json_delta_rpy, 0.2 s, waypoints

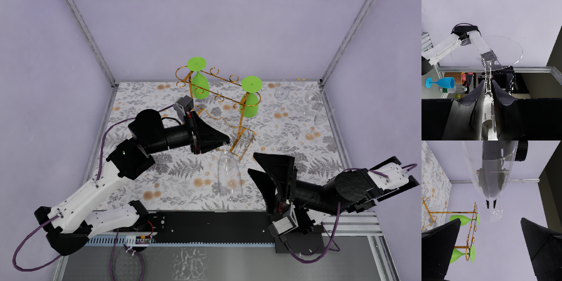R 51 -81 432, 26 97 0, 0 0 100, 90. L 134 -9 432, 27 -96 -2, 1 -1 100, 10. Camera -169 19 940, 50 1 -86, 1 -100 -1

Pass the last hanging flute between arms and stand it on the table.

{"right": {"position": {"x": -5.2, "y": 22.9, "z": 2.3}, "rotation": {"roll": -0.1, "pitch": -0.5, "yaw": 0.1}, "grip": 1.00}, "left": {"position": {"x": 0.1, "y": 0.0, "z": 0.0}, "rotation": {"roll": 0.0, "pitch": 0.0, "yaw": 0.1}, "grip": 0.00}}
